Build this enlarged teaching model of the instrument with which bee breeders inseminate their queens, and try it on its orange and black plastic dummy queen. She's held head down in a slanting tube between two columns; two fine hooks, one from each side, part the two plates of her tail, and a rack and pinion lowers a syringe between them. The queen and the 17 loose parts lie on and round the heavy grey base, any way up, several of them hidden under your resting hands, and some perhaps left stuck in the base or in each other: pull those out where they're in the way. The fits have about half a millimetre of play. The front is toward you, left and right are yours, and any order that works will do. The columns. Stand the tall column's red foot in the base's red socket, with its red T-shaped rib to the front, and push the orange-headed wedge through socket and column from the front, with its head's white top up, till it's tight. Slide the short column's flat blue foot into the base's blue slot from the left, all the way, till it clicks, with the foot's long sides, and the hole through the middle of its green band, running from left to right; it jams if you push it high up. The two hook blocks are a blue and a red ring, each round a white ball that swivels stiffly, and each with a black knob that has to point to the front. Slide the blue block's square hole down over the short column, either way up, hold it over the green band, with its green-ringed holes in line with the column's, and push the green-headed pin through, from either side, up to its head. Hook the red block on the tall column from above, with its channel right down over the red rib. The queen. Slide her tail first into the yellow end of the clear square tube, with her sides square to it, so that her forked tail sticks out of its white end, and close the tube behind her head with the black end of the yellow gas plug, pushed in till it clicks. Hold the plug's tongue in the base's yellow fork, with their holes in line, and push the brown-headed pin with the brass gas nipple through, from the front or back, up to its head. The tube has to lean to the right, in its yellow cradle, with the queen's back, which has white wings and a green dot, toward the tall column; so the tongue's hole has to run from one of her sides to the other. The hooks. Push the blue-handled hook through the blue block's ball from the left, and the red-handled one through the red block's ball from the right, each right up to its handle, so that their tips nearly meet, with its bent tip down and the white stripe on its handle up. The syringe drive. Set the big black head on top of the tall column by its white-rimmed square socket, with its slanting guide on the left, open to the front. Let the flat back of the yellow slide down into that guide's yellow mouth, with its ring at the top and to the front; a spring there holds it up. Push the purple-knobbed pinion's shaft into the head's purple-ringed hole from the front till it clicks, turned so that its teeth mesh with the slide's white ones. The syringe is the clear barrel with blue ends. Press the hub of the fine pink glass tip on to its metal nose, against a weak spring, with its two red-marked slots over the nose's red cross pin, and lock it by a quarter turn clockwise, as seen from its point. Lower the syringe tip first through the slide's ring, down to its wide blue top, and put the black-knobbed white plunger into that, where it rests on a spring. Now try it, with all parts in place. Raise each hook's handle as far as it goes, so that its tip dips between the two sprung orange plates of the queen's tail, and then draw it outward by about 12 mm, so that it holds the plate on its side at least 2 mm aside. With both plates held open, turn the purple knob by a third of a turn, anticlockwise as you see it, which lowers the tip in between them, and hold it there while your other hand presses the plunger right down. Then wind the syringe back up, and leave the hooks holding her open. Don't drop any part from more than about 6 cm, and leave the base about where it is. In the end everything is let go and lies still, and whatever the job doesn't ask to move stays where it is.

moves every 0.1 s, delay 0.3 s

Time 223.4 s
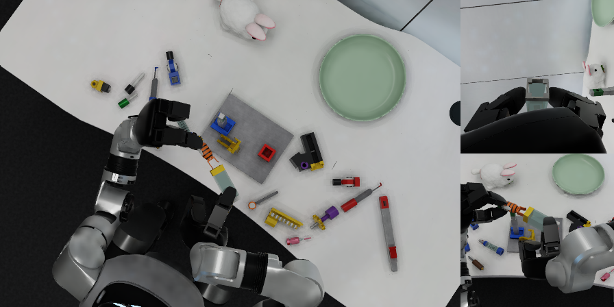C586 R502781250538501593490599503023e532756211 L489780272597508476507400496018e443813244

L499500500
L499500499
L499500498
L500500498
L501500497
L502500497
L501500498
hold
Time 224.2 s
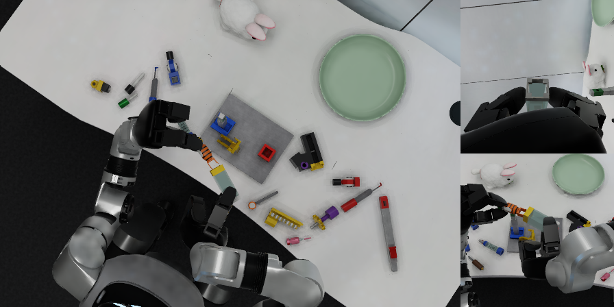C586 R502781250538501593490599503023e532756211 L489780271597507476507400496018e443813243

hold
hold
hold
L501501500
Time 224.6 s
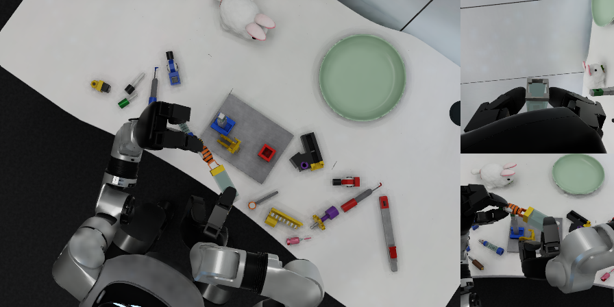C586 R502781250538501593490599503023e532756211 L489780271597507476506400496018e443814242

L502501499
L502501499
L502500499
L502500498
L502500497
L502500497
L502500497
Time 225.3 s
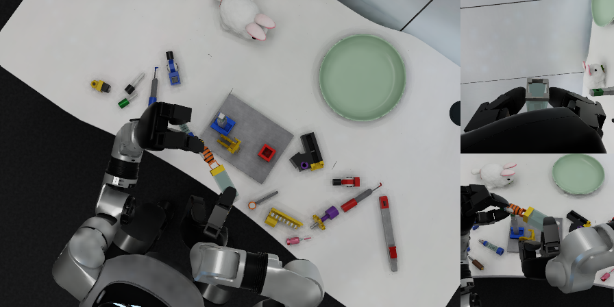C586 R502781250538501593490599503023e532756211 L489780270597508476507400496018e444814242

L502500498
hold
hold
hold
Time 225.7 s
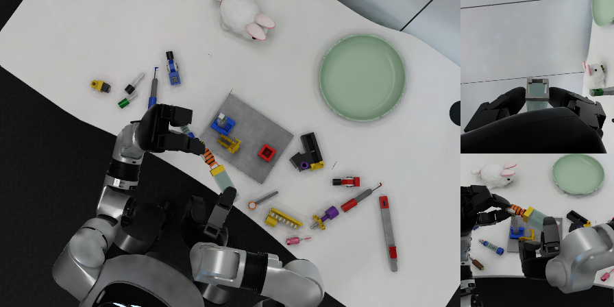C586 R502781250538501593490599503023e532756211 L490780269597508476507400496018e444814241

hold
L501501499500502500490
L501501498
L502500498
L501498498500502500490
L501499497
L502498496
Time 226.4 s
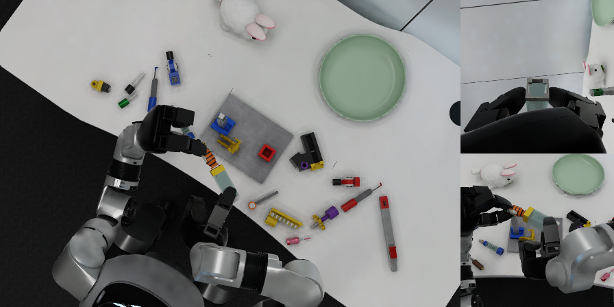C586 R502781250538501593490599503023e532756211 L491781269596508475508400496018e444814241

L502499496
L502499496
L502500496
L502500496
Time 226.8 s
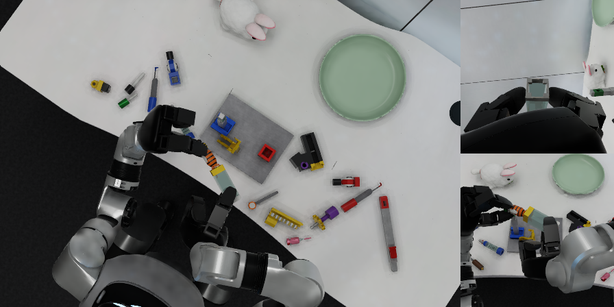C586 R503781250538500592490599504023e532756211 L491781269596508474508400497018e444814241

L502499496
L501499496
L501500497
L502500497
L501500498
L501500498
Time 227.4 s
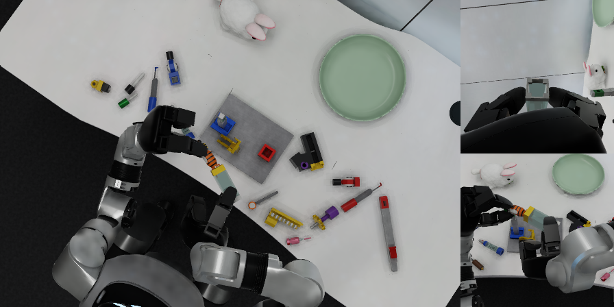C586 R503781250538500592491599504023e532756211 L491780268596508474507400497018e444814241

L501500498
L501500498
L501500498
L501500498
L501500498
L501500498
hold
L501500498
L500500500
L498500501
L497499502500500500490
L496499504
L497498504
L497499504
L498499504
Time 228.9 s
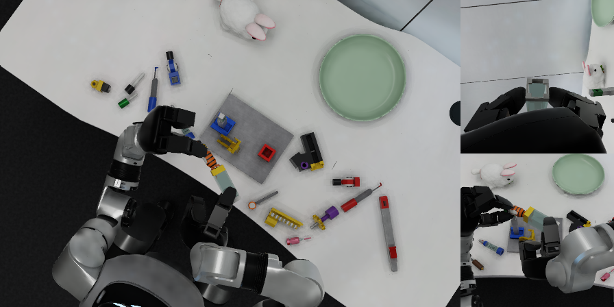C586 R502781250538501593490599503023e532756211 L491781268596509474508400496018e444814241

L498499504
L498499504
L498499503
L498499503
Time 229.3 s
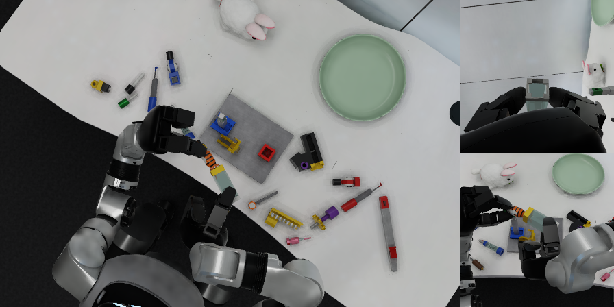C586 R502781250538501593490599503023e532756211 L490781268596509473508400496018e444814242

L498499503
L498499503
L499499502
hold
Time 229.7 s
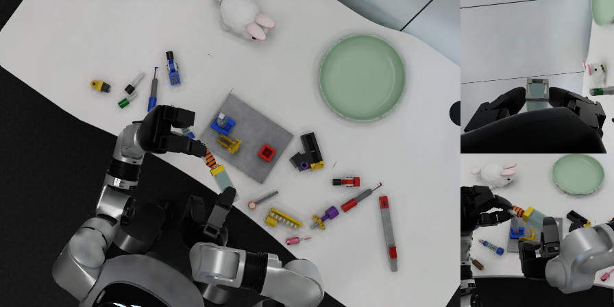C586 R502781250538501593490599503023e532756211 L490781269596509473508400496018e443814242

hold
hold
hold
L501500499
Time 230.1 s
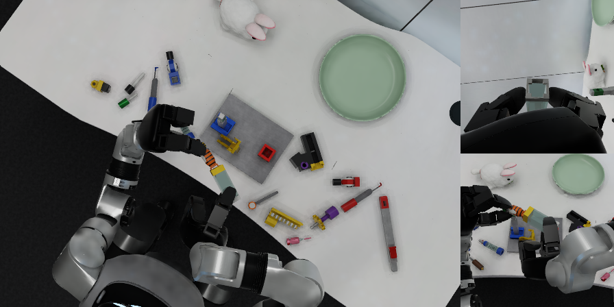C586 R502781250538501593490599503023e532756211 L490781269596509473508400497018e443814242

L501500497
L502500496
L503501496
L503502496
L503503496
L502503497
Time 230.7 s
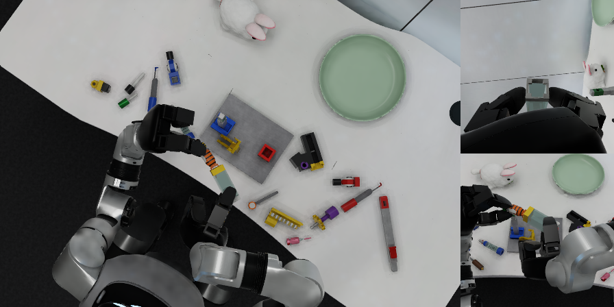C586 R502781250538501593490599503023e532756211 L490780269596508474507400497018e444814241

L501503498
L500503498
L500503498
L501502499
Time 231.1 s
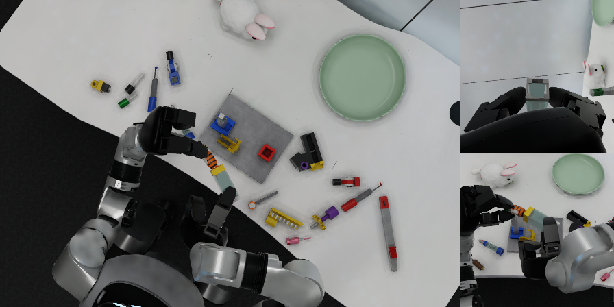C586 R502781250538501593490599503023e532756211 L491780268596508474507400496018e444814241

hold
hold
hold
hold
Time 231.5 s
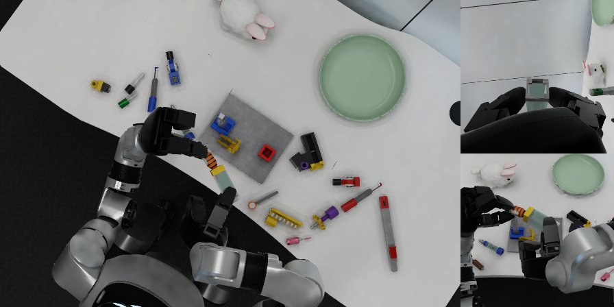C586 R502781250538501593490599503023e532756211 L491780268596508474508400496018e444815240

L501500500500503500490
L502500501500505500490
L503499501500507500490
L503499500500507500490
L503500498500504500490
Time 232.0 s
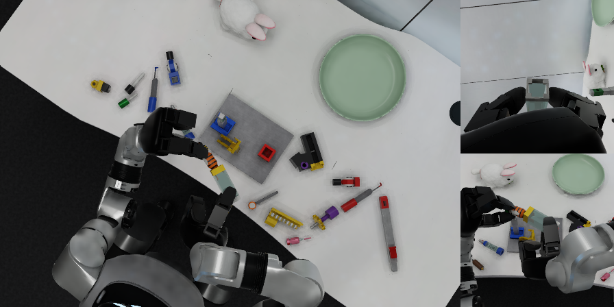C586 R502781250538501593490599503023e532756211 L491781268596509472508400496018e444814241

L503500497
L503500495
L503500494
L503501494
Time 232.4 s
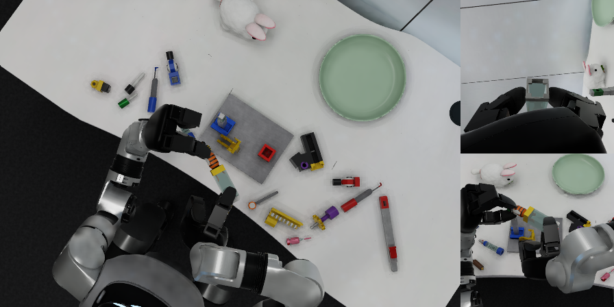C586 R502781250538501593490599503023e532756211 L493781267594508466507400496018e444813243

L504502494
L503502495
L502502496
L502502496
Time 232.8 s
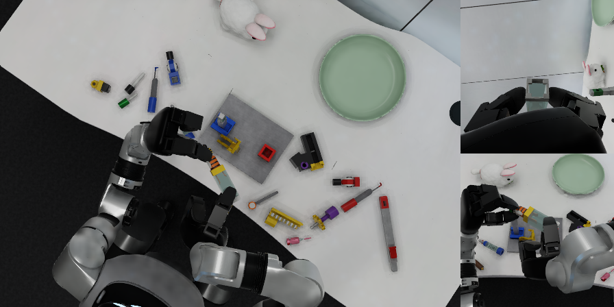C586 R502781250538501593490599503023e532756211 L493780266594507467506400497018e445813242

L502501496
L502501496
L501501497
L501501497
